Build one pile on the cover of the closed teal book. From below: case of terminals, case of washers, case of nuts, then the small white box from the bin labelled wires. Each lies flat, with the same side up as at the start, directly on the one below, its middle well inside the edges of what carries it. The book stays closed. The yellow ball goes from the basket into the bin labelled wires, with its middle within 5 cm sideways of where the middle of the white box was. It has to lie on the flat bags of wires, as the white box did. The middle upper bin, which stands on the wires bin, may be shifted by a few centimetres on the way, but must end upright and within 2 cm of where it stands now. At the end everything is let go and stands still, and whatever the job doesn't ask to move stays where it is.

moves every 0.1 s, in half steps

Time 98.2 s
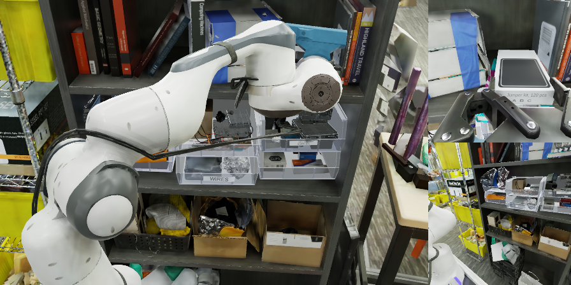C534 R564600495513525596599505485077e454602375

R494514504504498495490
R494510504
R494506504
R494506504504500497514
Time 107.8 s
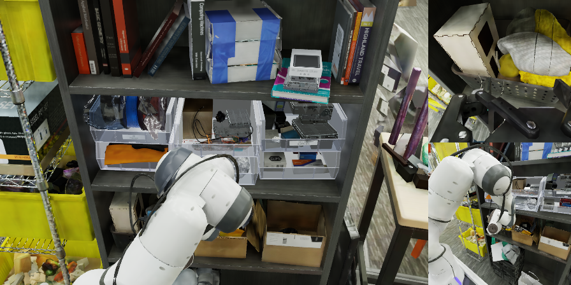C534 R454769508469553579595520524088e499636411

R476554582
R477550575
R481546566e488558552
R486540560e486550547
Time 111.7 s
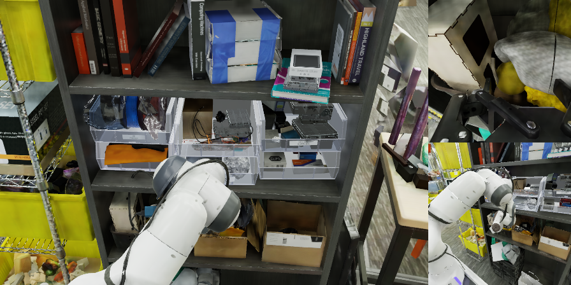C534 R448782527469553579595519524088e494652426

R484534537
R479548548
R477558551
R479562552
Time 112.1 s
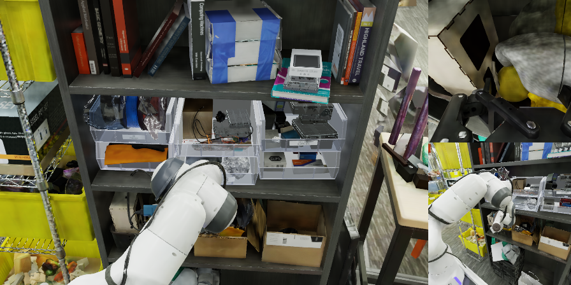C534 R446785532469552579595519525088e492656429

R485554540
R489548537
R492544534
R498534528
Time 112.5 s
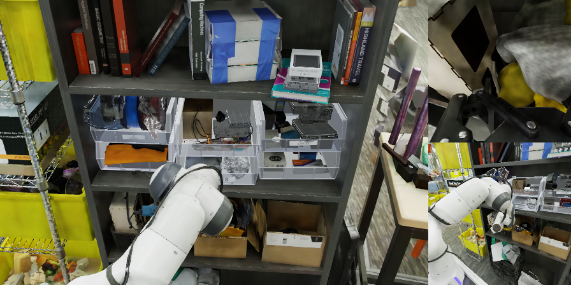C534 R444790536469553579595520525088e491662432

R496534527
R496532527
R494532526e475532519
R494530522e478526518
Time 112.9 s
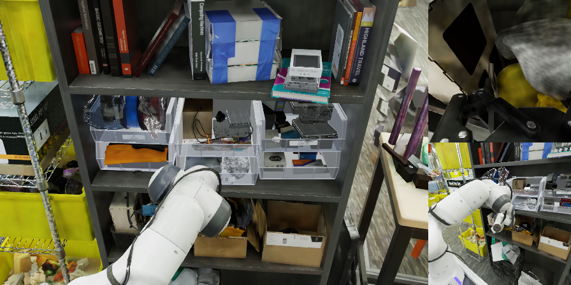C534 R443792538469553579595520524088e489665434

R495530520
R494528522
R494528522
R495530520
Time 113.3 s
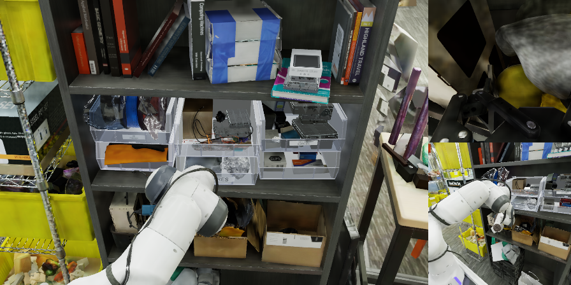C534 R442793540469553579595520524088e487666435

R497528516
R498526513
R499522511
R498520508
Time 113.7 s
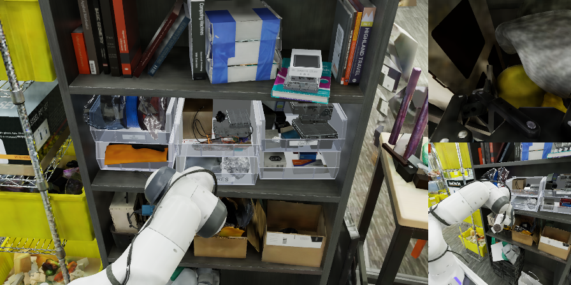C534 R442794541469553579595520524088e487668436

R499518506501500498460
R497516505500498500460
R498512504500500500460
R498506504500500500460
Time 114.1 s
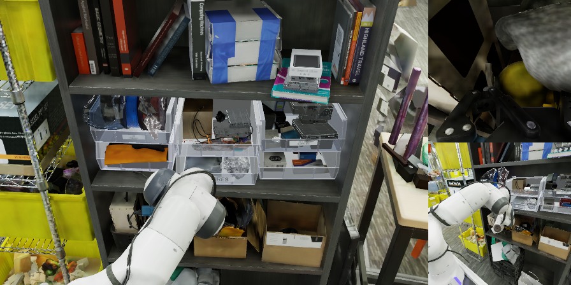C534 R442796542469553579595520524065e486669436

R502504501500500500460
R501502498500500500460
R501502498500500500460
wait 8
R506476487505500503490
R510450476513502504490
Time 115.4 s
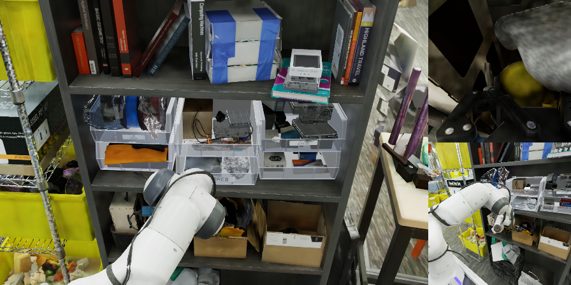C534 R442796542469552579595519524064e487669436

R515426465521504508490
R517404455526506510490
R524390436528506507490
R529384418527506504490
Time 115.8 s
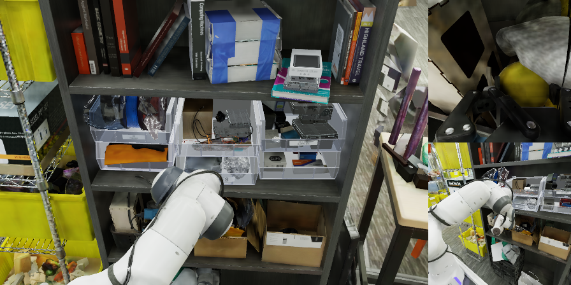C534 R445790538470543585595522522064e492665432

R532396402522506500490
R532410393518506495490
R531420390514506494490
R520434412512504494490
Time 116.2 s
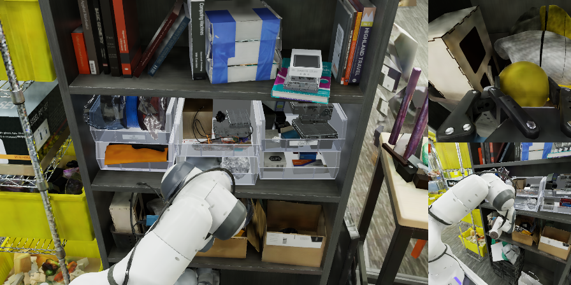C534 R450782526473537589595522520064e499656425

R522434413510506494490
R528430416511506492490
R534422412512508490490
R530428428511508492490e522432437
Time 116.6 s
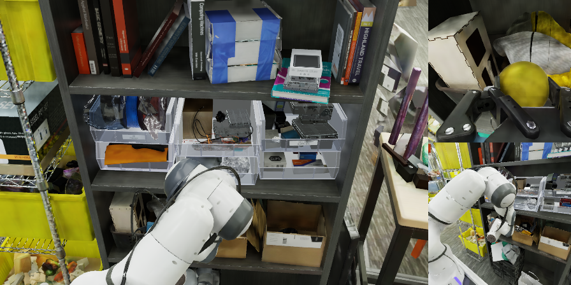C534 R454777515475535590596520518064e502649419

R545404426512510490490e514412420
R557382423512510488490
R570356425513512486490
R554380439511510487490
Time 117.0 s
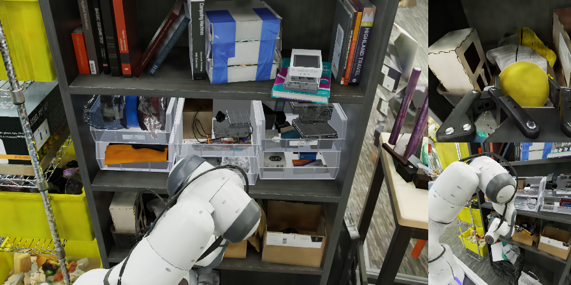C534 R462766508481532593597518514064e504639409

R555370442509508486490
R554362444510510489490
R564348442510512489490
R551378449507510490490
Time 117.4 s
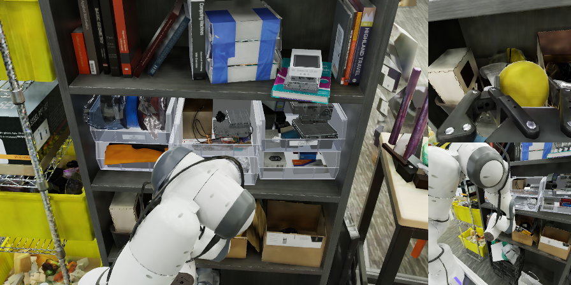C534 R470750504485529595598514512064e498625398

R557378443505512489490
R558374439507512490490
R566358437508514488490
R575350432509516486490
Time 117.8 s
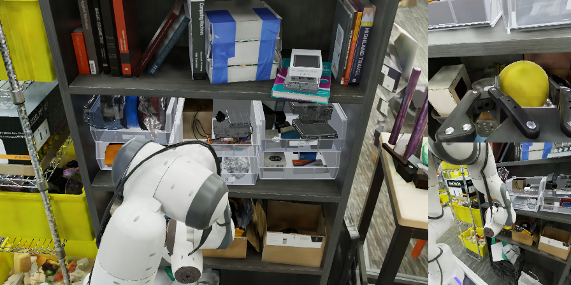C534 R480733500490525596599512507064e481612388

R576346426508516484490
R573346422506516483490
R567348439506514483490
R562348455508512484490
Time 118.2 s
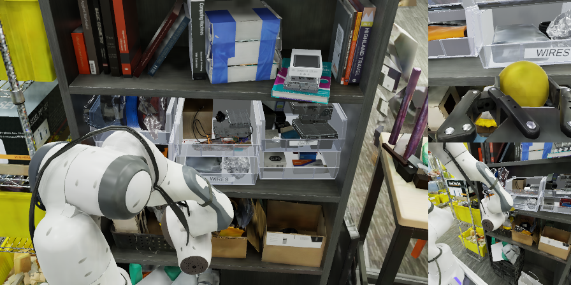C534 R492713495498522597600508500064e450603379

R539366497506508487490e321518453
R520390532503504490490e385518475
R506436529499502493490
R501470521496502494490
